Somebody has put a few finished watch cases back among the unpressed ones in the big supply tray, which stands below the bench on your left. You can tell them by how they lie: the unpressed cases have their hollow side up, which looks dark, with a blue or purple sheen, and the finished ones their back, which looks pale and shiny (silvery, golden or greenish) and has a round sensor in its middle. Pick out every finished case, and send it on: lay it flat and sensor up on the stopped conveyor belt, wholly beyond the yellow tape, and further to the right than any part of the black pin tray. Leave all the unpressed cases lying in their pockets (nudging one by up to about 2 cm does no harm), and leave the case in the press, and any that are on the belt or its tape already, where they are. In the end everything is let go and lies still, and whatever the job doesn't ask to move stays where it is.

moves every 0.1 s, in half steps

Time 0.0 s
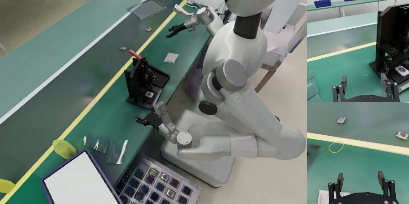C556 R522690524422559521527500596071e622681454 L482683360432523570572503569071e602645305

L509524483492498491500
L518548467485494481500
L525558458480492477500
L526556460480494477500
L525556458482494476500e504468482
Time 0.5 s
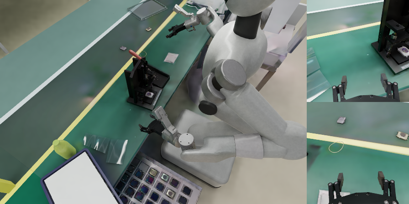C556 R522690524422559521527500596071e622681454 L487695352434543562568500573071e604640303

L525558458483494478500e500474484
L522550465485494481500
L522552462482494480500
L523556459481494479500
L522552462484494479500
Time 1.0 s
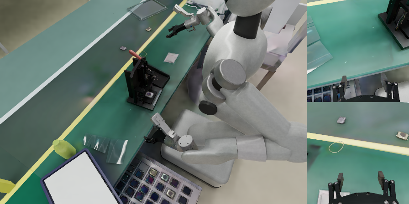C556 R522690524422559521527500596071e622681454 L493709342441563550564499577071e604636300

L524554461485494481500
L526558460485494481500e498508501
L526558460484494479500e497512502
L522554462486492480500
L521554460487494482500
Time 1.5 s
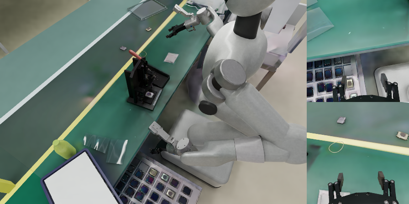C556 R522690524422559521527500596071e622681454 L499723332451579537559499581071e602637299

L521556460486494483500
L522556462487494485500
L523556464489494485500
L522556462489494485500
L521556460491494489500
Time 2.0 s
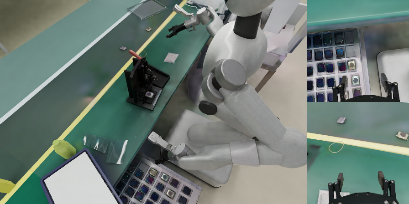C556 R522690524422559521527500596071e622681454 L505737321461588526555500584071e599639297

L521556460493494492500
L522556462495494491500
L522556462495496491500
L521556460495496491500
L522556462495496491500
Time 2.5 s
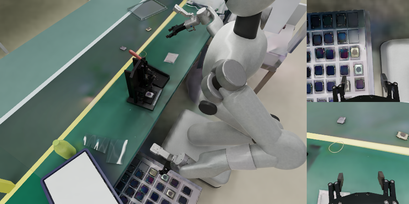C556 R522690524422559521527500596071e622681454 L511751311467592520550500586071e596643297

L522556462493496492500
L523558459492496491500
L521556460494498490500
L520554461495500491500
L522556462495500491500
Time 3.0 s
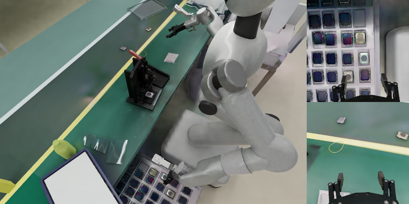C556 R522690524422559521527500596071e622681454 L517765301474596514548500587071e591648297

L523556464495500491500
L521556463496500493490
L522556462497500495490
L522556462499500494493
L522556462499500494491
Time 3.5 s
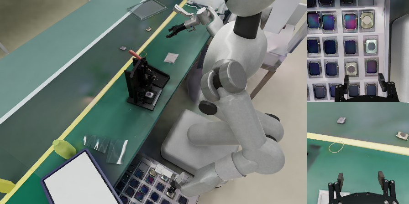C556 R522690524422559521527500596071e622681454 L523780291480597511548500588060e585654297

L518554462497500495492
L518548467497500495495
L511534478
L509528483498500497495
L509526483498500497495
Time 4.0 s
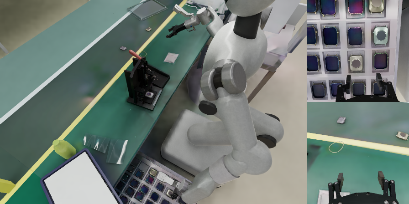C556 R522690524422559521527500596071e622681454 L527789284483598509548500588051e579659298

L506522485
L505518488
L504514491
L505512493
L503508496
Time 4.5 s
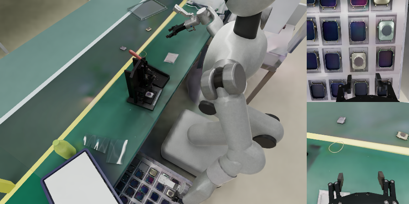C556 R522690524422559521527500596071e622681454 L529793281484598509548500588049e575662299

L503508496
L502510495
L502510492499500498500
L502508495
L501504497
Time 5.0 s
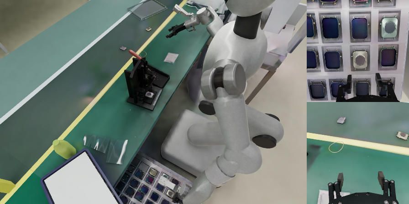C556 R522690524422559521527500596071e622681454 L530795280484598508548500588049e573663300

hold
hold
hold
L481522506500506500500
L463542512500508500500
L464532513
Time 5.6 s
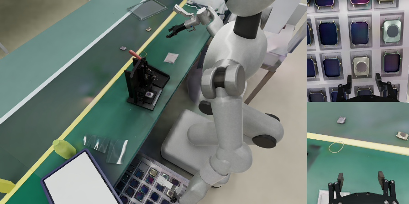C556 R522690524422559521527500596071e622681454 L526800281485598509551500586049e567667302

L479516507500502500500
L494512501
L490518503
L491522505
L493520504
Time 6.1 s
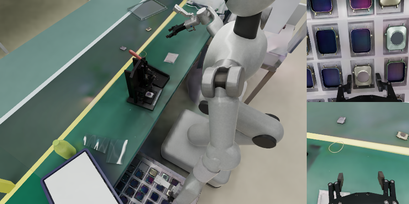C556 R522690524422559521527500596071e622681454 L524805282485598509551500586049e559670305

L497514502
L497506499500500500460
L497502499500502500460
L499500498500502500462
L500500500500500500463
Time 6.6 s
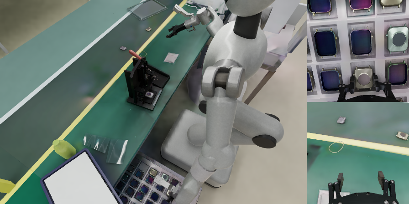C556 R522690524422559521527500596071e622681454 L524806282485598509552500585038e557671306

L500500500500500500463
L505472497
L510442494
L518456492
L514486497
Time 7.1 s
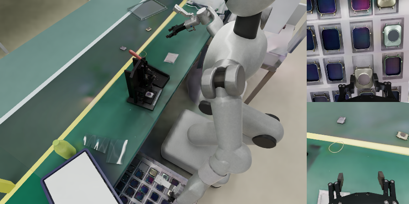C556 R522690524422559521527500596071e622681454 L524799281485598509552500585038e567666301

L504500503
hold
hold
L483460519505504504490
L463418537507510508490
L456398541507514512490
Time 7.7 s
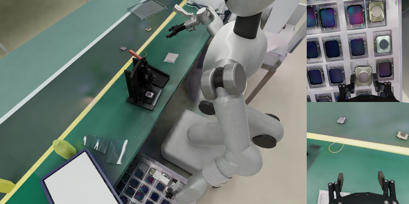C556 R522690524422559521527500596071e622681454 L519788287481597513556499583028e573660297

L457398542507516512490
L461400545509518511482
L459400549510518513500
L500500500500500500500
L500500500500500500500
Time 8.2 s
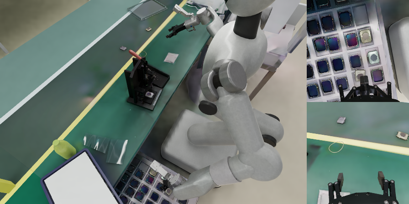C556 R522690524422559521527500596071e622681454 L512772294476595520563499578000e580651292

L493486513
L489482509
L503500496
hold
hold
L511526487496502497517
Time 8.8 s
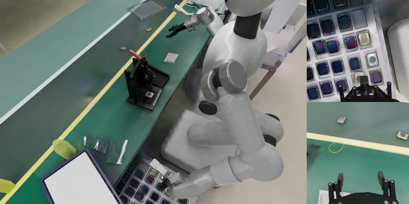C556 R522690524422559521527500596071e622681454 L512771295476595521564499577001e580651292

L520552475494504494517
L522562474493504492514
L519562473492504493521
L518560476492502493519
L516554479494502494513
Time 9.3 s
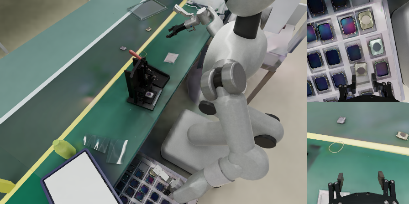C556 R522690524422559521527500596071e622681454 L518786288483597516566500575033e573657294

L508538486495502496500
L507530487496502497512
L504526491496502497512
L506524490496502497508
L501520493
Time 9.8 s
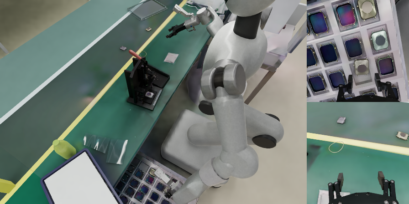C556 R522690524422559521527500596071e622681454 L521793285486598513567500574046e568662297

L501516493
L500514496499502498500
L500512496
L499510498
L503512496497500499500
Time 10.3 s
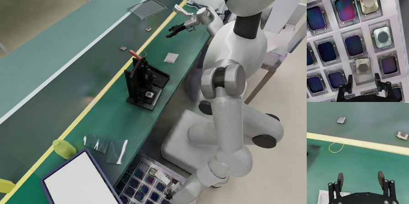C556 R522690524422559521527500596071e622681454 L522796283487598512568500574046e565664298

L501510497
L499506503
L499502503
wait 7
L495516507502500508500
L491530512505500518500
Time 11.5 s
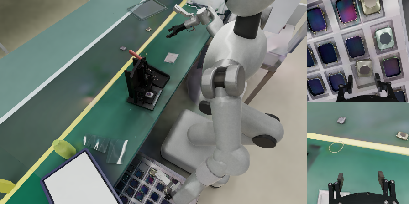C556 R522690524422559521527500596071e622681454 L521799284483598513568503573046e563666300

L497534511503498510500
L498528505
L493518504
L498514501
L499508498500500500460
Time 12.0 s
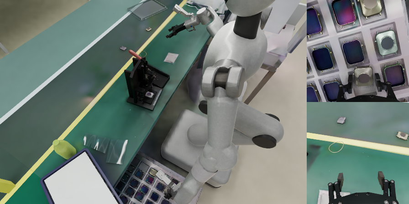C556 R522690524422559521527500596071e622681454 L520805285480597513568504574042e557671306

L500504500500500500460
L502500499500500500463
L500500500500500500463
L499500498500500500463
L506472494
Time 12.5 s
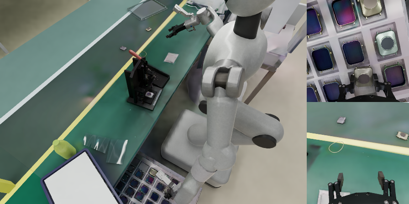C556 R522690524422559521527500596071e622681454 L520804286480597514567504574038e557671306

L508442491
L515456487
L510484490
L503498496
L502498495
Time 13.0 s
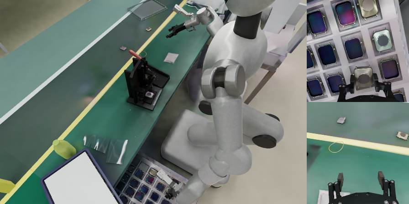C556 R522690524422559521527500596071e622681454 L521798285480597514568504573038e566665300

L502498495
L502498495
L503498496
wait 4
L485458522504500503490
L470418544509500504490
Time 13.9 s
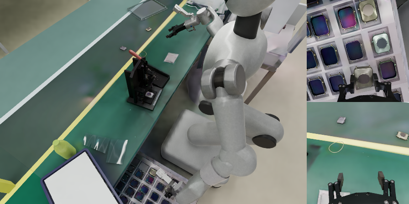C556 R522690524422559521527500596071e622681454 L519792287479597515567503574038e570662298

L469400554511504508490
L473398554509504508490
L479398556508506507490
L479400556507508505490
L481398552505516502490
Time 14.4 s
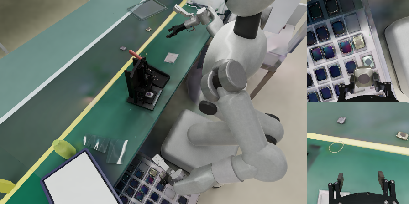C556 R522690524422559521527500596071e622681454 L512766302475594524571500571038e582646290

L480394550503524501490
L483392547501532502490
L484392546500534500490
L485398543497538499490
L483400547496540500490
